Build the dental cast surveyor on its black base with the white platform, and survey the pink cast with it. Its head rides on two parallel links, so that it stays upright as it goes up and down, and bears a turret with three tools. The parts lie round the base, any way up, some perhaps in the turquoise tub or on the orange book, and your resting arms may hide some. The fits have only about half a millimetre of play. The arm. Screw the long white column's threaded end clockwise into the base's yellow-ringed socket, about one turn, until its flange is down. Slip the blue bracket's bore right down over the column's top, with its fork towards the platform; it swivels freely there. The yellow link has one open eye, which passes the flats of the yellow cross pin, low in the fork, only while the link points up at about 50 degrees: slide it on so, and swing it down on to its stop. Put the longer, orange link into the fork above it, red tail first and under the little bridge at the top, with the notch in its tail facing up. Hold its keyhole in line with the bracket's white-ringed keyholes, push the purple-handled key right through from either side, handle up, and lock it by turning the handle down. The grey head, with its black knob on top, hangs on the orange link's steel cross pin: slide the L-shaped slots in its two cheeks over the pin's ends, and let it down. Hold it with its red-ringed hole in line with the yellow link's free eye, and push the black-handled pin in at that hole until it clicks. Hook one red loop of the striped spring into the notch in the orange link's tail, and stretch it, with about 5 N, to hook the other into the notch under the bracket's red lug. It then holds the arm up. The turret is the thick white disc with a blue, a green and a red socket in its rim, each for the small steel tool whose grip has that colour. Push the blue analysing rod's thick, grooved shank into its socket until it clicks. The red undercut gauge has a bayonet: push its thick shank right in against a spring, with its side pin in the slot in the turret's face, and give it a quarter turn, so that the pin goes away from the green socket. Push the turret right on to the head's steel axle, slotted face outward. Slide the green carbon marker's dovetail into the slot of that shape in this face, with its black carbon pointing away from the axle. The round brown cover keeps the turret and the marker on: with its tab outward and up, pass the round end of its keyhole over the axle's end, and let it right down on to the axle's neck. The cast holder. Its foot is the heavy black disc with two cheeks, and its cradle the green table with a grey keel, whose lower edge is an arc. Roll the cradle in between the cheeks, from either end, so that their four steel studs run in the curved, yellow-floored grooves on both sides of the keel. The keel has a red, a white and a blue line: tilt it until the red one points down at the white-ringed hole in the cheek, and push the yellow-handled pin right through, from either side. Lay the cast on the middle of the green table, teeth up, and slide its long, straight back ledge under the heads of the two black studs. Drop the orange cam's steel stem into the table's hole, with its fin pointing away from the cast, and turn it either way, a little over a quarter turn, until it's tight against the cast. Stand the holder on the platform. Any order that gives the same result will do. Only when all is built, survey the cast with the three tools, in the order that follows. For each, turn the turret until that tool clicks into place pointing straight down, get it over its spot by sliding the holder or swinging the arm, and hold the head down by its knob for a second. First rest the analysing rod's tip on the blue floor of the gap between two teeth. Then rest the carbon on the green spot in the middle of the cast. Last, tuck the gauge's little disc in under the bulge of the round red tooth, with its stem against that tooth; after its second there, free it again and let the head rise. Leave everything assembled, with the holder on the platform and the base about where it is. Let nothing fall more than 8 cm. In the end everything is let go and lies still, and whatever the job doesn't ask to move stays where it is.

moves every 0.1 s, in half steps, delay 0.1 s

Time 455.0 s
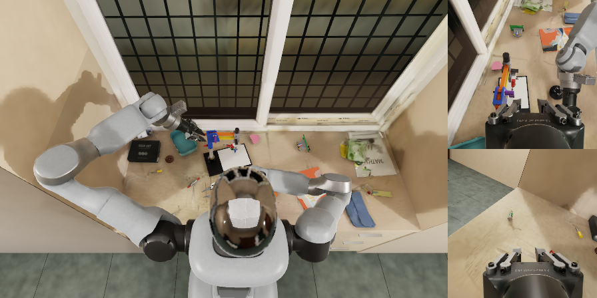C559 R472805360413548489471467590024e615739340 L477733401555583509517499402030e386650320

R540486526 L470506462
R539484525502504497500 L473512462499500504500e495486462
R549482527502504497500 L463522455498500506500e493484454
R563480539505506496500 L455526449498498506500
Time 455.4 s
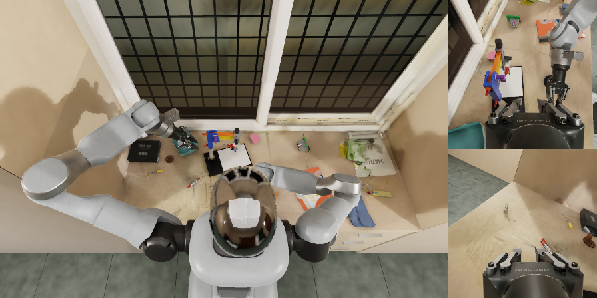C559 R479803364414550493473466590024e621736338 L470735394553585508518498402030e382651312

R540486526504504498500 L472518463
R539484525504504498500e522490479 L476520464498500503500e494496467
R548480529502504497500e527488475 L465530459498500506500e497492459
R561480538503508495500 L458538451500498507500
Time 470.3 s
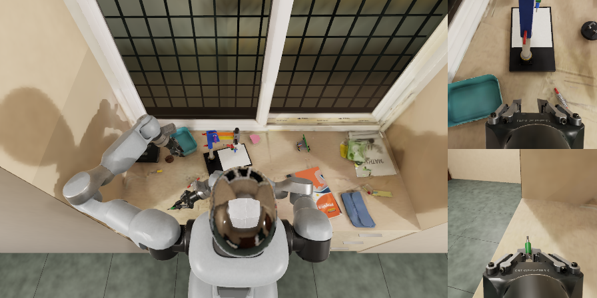C559 R433803341421557479476503597011e582756344 L446784411535593508525499403030e377705324

R537480524497504500490e539478510 L531496490507504497500
R549476527494506501490e550472508 L548492487514508498500
R565476543496510502490 L561490479515510496500
R540484526497506500490 L540494484509508497500
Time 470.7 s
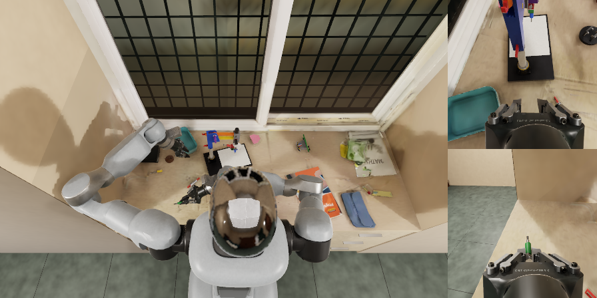C559 R442798346419556480480507598011e591752344 L453783410536592513521505402030e377704323

R540486523497504500490 L534494487511508498500
R549480527493506503490 L541490490518510495500
R565482543493510503490 L555490480519512494500
R540486526497506500490e538474502 L533494484512508496500
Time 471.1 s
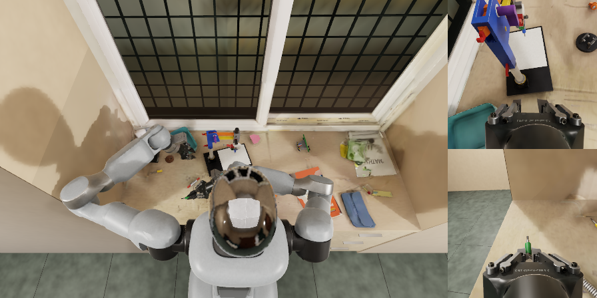C559 R453794353418554482485511598011e601749342 L463781408541589521515516402030e376705320

R540488523497506500490e536472501 L532494486512508496500
R553484529494506501490 L536492491518510495500
R569488541493510500490 L547492482519514494500
R541488529496506502490 L529494486511508498500
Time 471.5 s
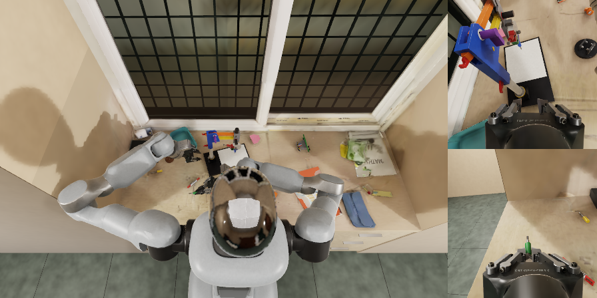C559 R461792358417553483489514598011e608745341 L469780406544585527510525404030e375705317

R540488523496504502490 L526494487511506498500
R551488531494506501490 L534492490518510495500e494492488
R568488545494510501490 L541494483521514495500
R541492529497506500490 L525498488511508498500
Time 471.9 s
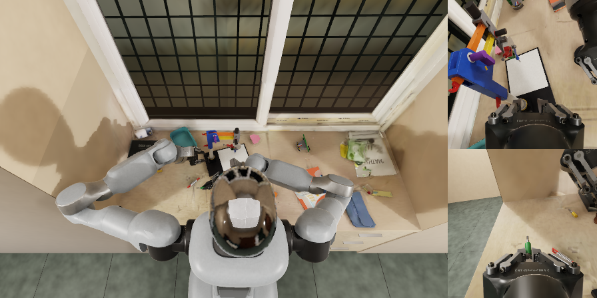C559 R472789364415551485493518598011e616741338 L477778404549580535504538408030e374705315

R544494528497506500490 L526498487511506495500
R553488529493508503490 L534494490518510495500
R570490544493510500490 L541496480519512497500
R543494530496506499490 L526498487509508497500
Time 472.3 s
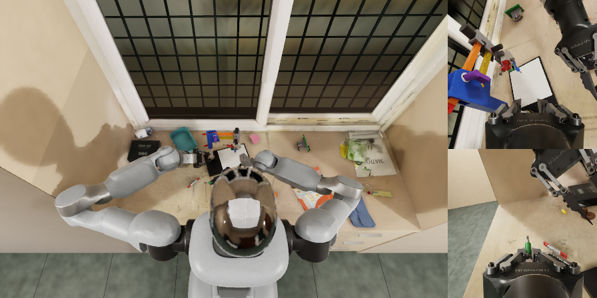C559 R480787369414549487497521598011e621738335 L482777402553575540500547412030e373705313

R543492530497506500490 L525500486509508497500
R553488532496508502490 L530496492518510495500
R571492545494510501490 L540496484519512494500
R544494528496506499490 L524500487509506497500
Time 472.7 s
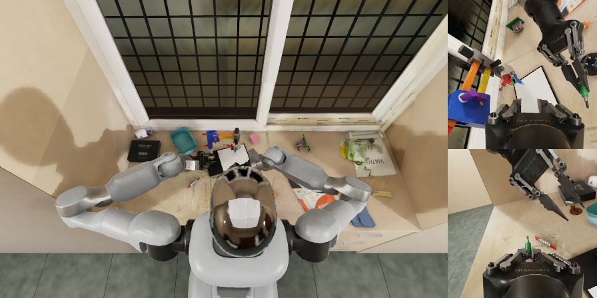C559 R491785376413548489502525597011e626735332 L489775400559567545496558419030e373705312

R543494530496506499490 L524500490511508498500
R553488532495506504490 L535496492518510495500
R570492546494510501490 L544498487519512494500
R545498529496508499490 L528500488509508497500
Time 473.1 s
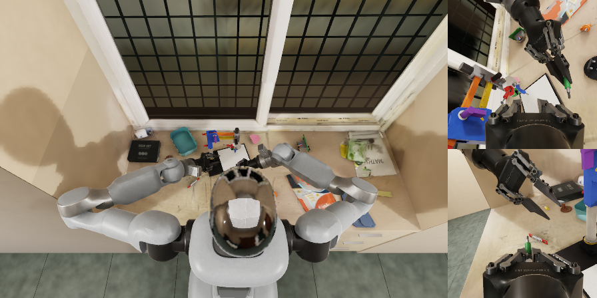C559 R500784382412546491505529596011e630732329 L495774399563560549493568427030e373707312

R542494527497506500490 L527500489509508497500
R554490531496506502490 L536496491518510495500
R571490545494510501490 L544500487519512494500
R544494531496506499490 L528502491509508497500
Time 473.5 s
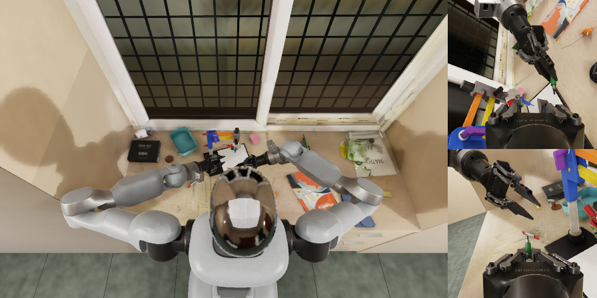C559 R510782388411545493509532594011e633729327 L501773397568552551490576435030e374709313

R543494530497506500490 L527502497511508498500
R553490532496506502490 L536498498518510495500
R571490542496508499490 L545502492519512494500e515538510
R545492529498506499490e504500491 L527506497509506497500e509528504
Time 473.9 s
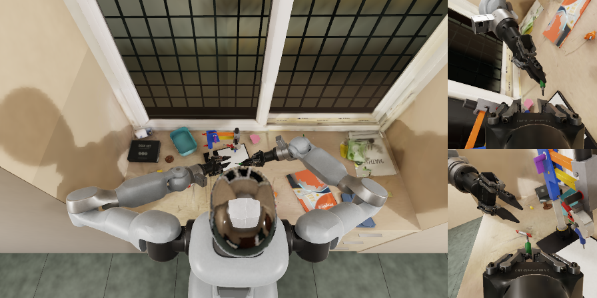C559 R518781393411544495511535593011e634727326 L507772397573546552489582444030e375712315

R543490530497504500490e502504494 L534504504512506496500
R553490529496504502490 L552500509521510495500
R559492538497508500490 L555508502518510495500
R550490533 L550514513511506498500
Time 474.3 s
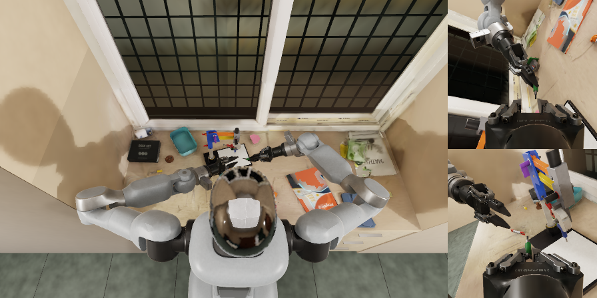C559 R529779400410544497515537592011e635727326 L517771396578536551488589456030e379719319

R539490525 L548514519507504497500
R531490522 L541514521506504499500
R526492516498502499490 L531512519e524534514
R515496510 L526510516e522530510
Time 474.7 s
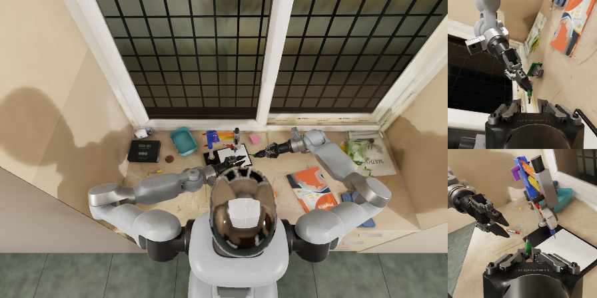C559 R536778404410544498516538591011e636725326 L526774399580532550488591461030e385726325

R507498505 L520508514
L514508515
L512506514
L512504511
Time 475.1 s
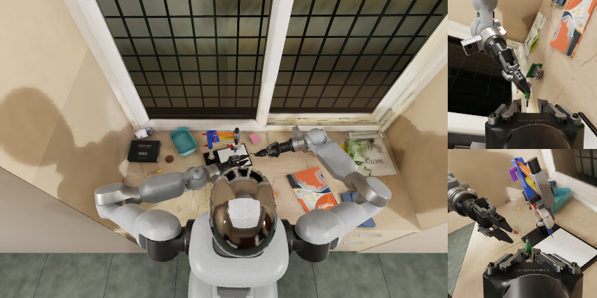C559 R537778405410544498517538591011e636725326 L530775401580532550488591461030e388730327

L510504510
L509504511
L509504511
L507504507
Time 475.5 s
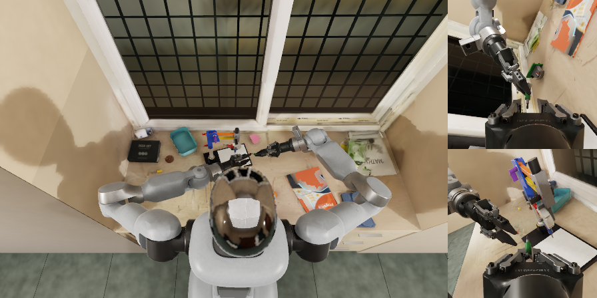C559 R537778405410544498517538591011e636725326 L533776403580532550488591461030e390731329

L504502505
hold
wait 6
L509502509502502504500
L515504513503504507500
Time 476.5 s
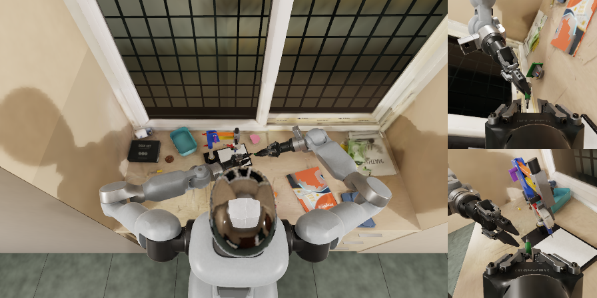C559 R537778405410544498517538591011e636725326 L534776404580532550487591462030e391732330

L515502513503504507500
L511506508
L513508506
L509510504
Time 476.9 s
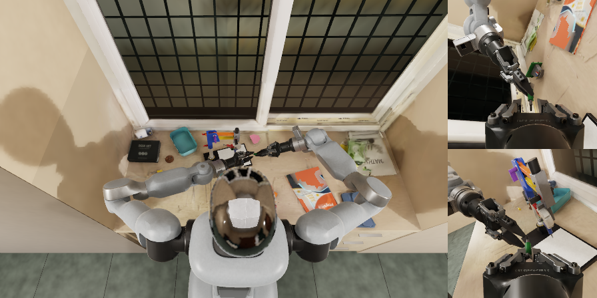C559 R537778405410544498517538591011e636725326 L537776406580534549483592464030e394733333

L508508506
L508508506
L511506505
L505506503
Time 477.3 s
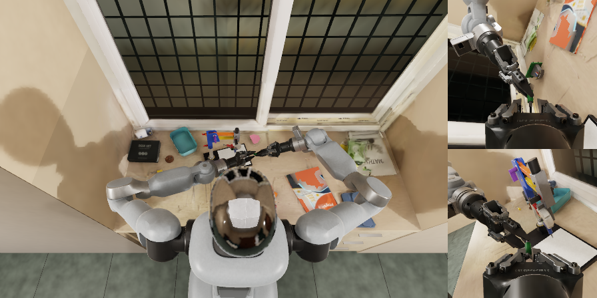C559 R537778405410544498517538591011e636725326 L538777407580534549483592464030e396734334

L502504501
hold
hold
L501502496
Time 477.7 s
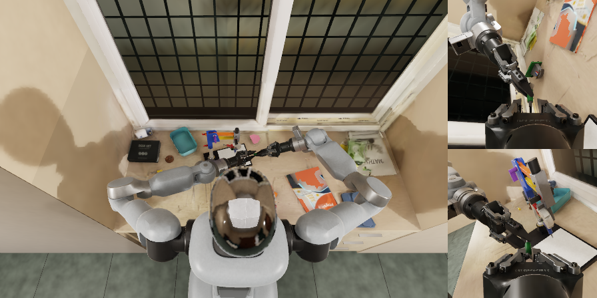C559 R537778405410544498517538591011e636725326 L539778408580534549483592464030e396734335

L501502496
hold
L501500498500500500471
L501500498500500500471
L501500498500500500482
L501500498500500500490
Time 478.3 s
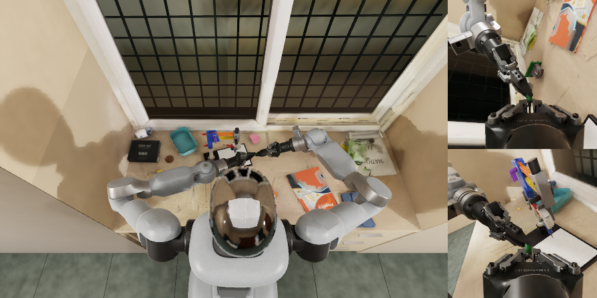C559 R537777405410544498517538591011e636725326 L539778408580535549483591463011e396734335

L501500498500500500490
L501500498500500500490
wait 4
R500500500500500500514
R500500500500500500511
R500500500500500500509
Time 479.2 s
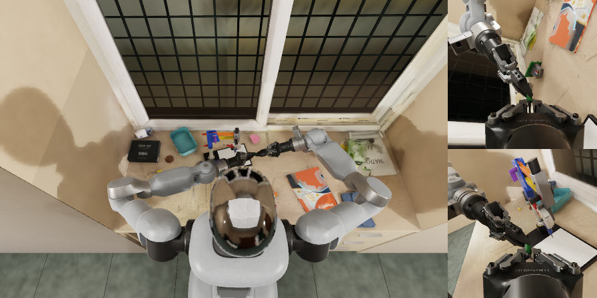C559 R537777405410544498517538591016e636725326 L539778408580535549483592464011e397734335

hold
hold
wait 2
R519492501
R533484501
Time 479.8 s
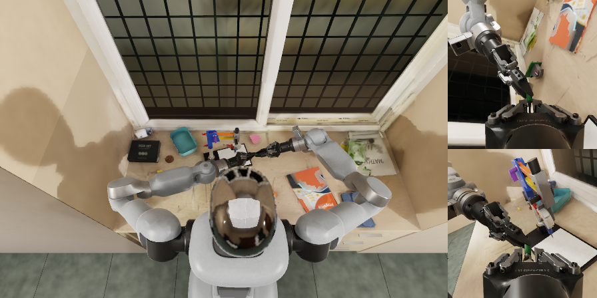C559 R537777405410544498517538591021e636725326 L539778408580535549483592464011e397734335

R538482505
R522490503
R516492501
R516492501
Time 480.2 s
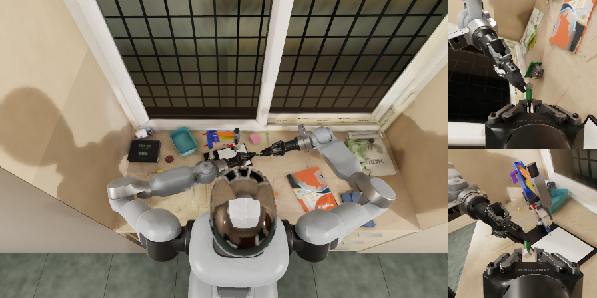C559 R543775405410544498517538591021e637723325 L539778408580535549483592464011e397734335

R518492503
R515492503
R513492502
R513494502
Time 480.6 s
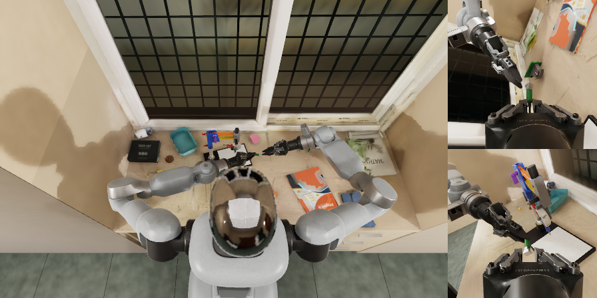C559 R546773405410544498517538591021e638722324 L539778408580535549483592464011e397734335

R513494502
R512494501
R509496501
hold
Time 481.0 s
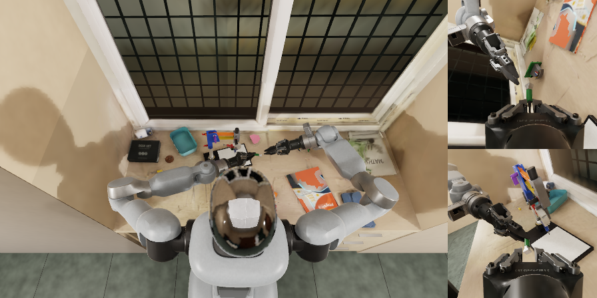C559 R548772405410544498517538591021e639721324 L539778408580535549483592464011e396734335

hold
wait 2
R488486514503498502500 L478508497498498496491
R477472526506496502500 L457518495496496492490
R465458536513492502507 L438528491490492486490
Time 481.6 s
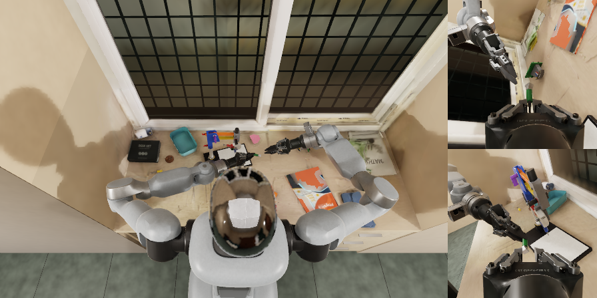C559 R549771406410544498517538591021e639721324 L538778408580534549484592463011e396734334

R463450542518486503507 L435526489487490481490
R474462533513490502505 L450522492489492488491
R475462536518488503500 L454520492487490484490
R474458538523482502500 L449516489484486474490e479510449
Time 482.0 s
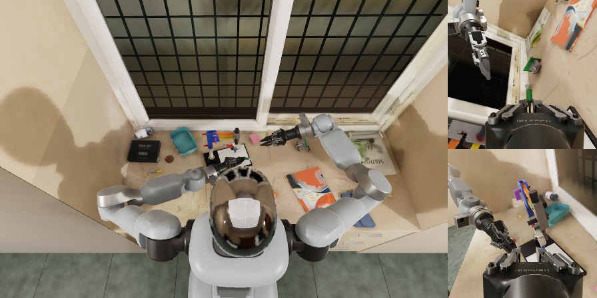C559 R543762413410543496508527596027e634720333 L526783405581528552498589455011e389733325

R475466529516488501500 L460524491490490486490e486510461
R478470528518490503506 L463518496490490486491
R475468532523484502506e476476542 L457508499486488475490
R459460537528480502508e466472552 L443526497481486475490
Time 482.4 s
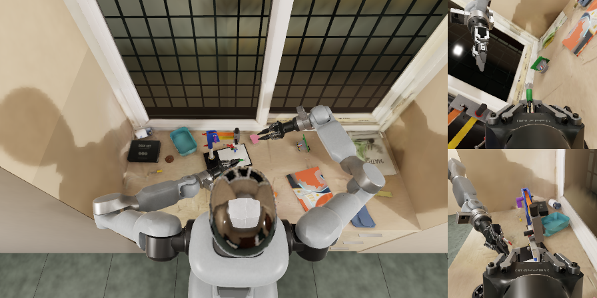C559 R539756419410543493498513599030e629719340 L518786403580521556515583447011e386735318

R456466535529480501505 L444526503481484475491
R451488522520486502500 L452516520486486478490
R449500511510492502500 L462512530490490486490
R455510505507494500500 L470506535492492490490
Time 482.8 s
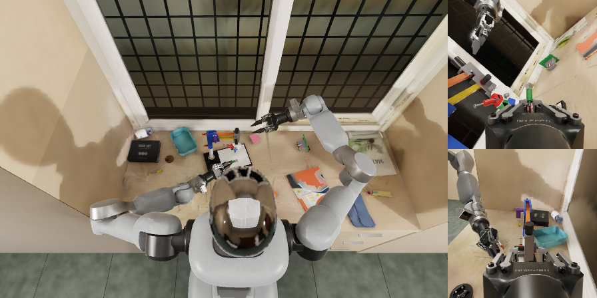C559 R532751423411544490487496599036e623715348 L509790403578515560532573440011e385735313

R466510503504496501500 L483502525496496492490
R471510499e493488510 L491502520e505512496
R477510498e497486508 L495500521e507510497
R482512495 L496498519
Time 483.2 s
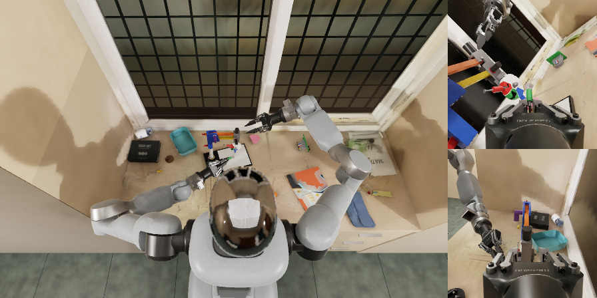C559 R524753424410543489485493599036e620715350 L504791410577513562538569439011e385736313

R483506496 L499498516
R482506495 L499496516
R481508496 L500496514
R482510495 L500496514
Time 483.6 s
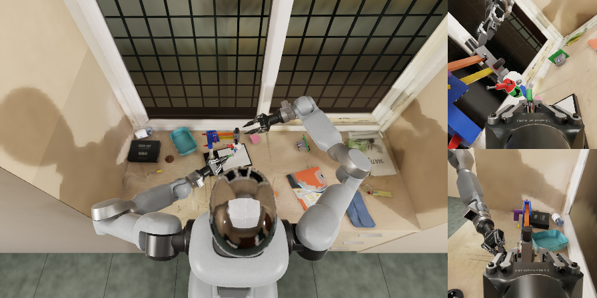C559 R522754424411543490485493599036e620715351 L503791412577513563538569439011e386737313

R482508495e497488508 L500496514
R488506496e498486506 L500498510
R495504497 L499498504
hold
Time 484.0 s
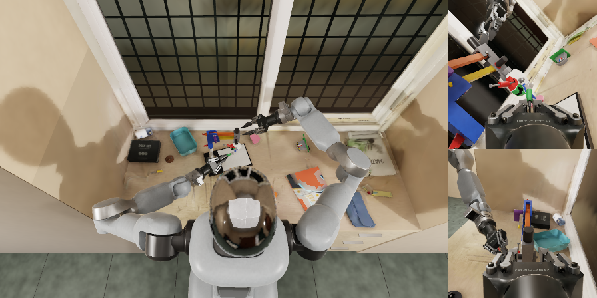C559 R520755423411543489485493599036e620713352 L503791414577513563538569439011e386737314

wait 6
R488504499498500496500
R481508499496500492500
R480506498497498493500
R484502499
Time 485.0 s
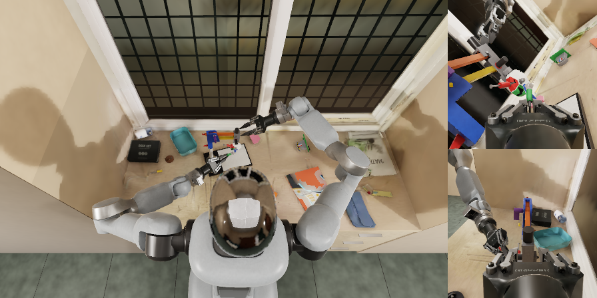C559 R518756423412546488485495599036e619713353 L503791414577513563538569439011e386737314

R488504499
R488504499
R488506496e499488504
R486506495e499488504
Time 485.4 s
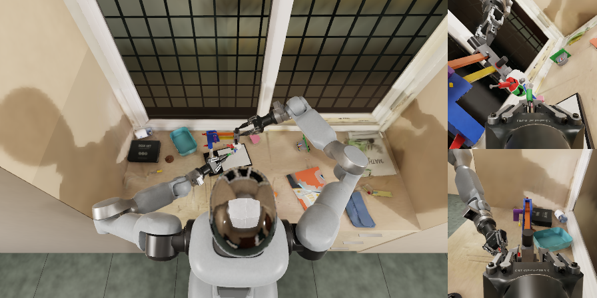C559 R515757423412546488484495599036e618713353 L503791414577513563538569439011e386737314

R488506496
R493502500
R496500499
hold
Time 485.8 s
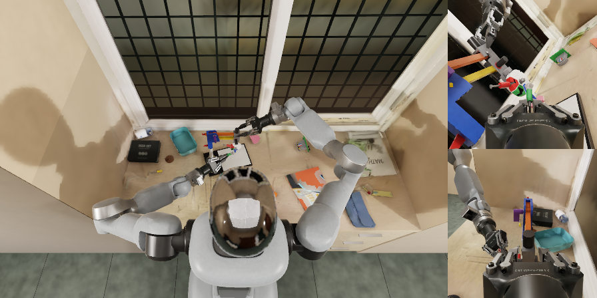C559 R514757423412547488484495599036e617711354 L503791414577513563538569439011e386737314

hold
R500500500500500500464
R500500500500500500464
R500500500500500500475
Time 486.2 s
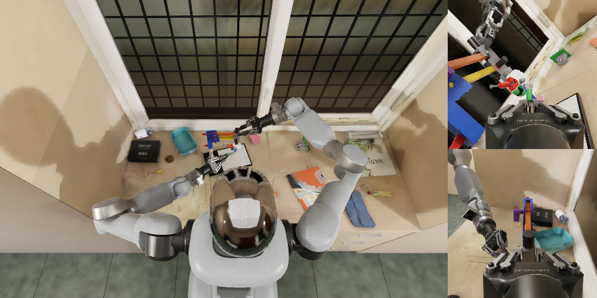C559 R514757423412547488484496599025e617711354 L503791414577513563538569439011e386737314

R500500500501500498479
R500500500501500498479
R498500499500500500479
hold
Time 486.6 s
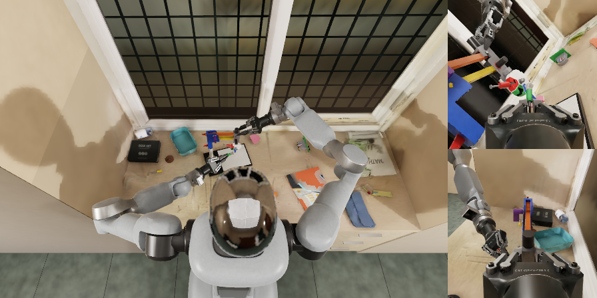C559 R513757423413547488484495599022e617711354 L503791414577513563538569439011e386737314

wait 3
L501500506501504496491
L501500513501506491491
L497504518501506491491
L496504517502506494491
L494504513
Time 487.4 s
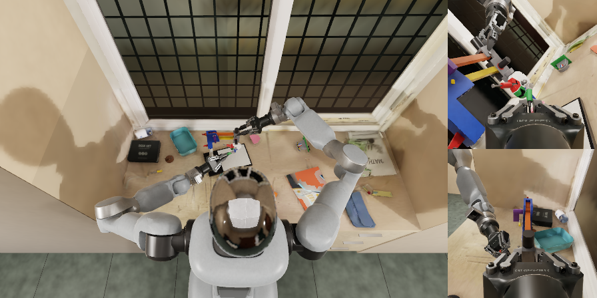C559 R513757423412547488484495599022e617711354 L504790416580507559539567438011e388739316

L496502512501504496491
L500502510501508491491
L498504513502504494491
L494508508
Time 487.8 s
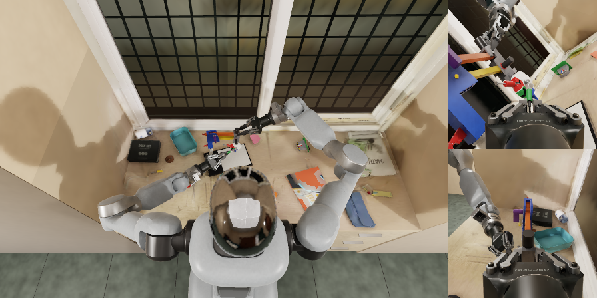C559 R513757423412547488484495599022e617711354 L504790418583503556540566437011e390740318

hold
hold
hold
L503500500497496505491
L504498498495490511491
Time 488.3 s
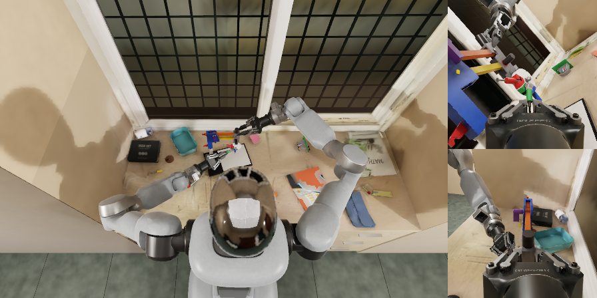C559 R513757423412547488484495599022e617711354 L503791419583504556540566437011e390740318

L505494493495494507491
L505494493
hold
hold
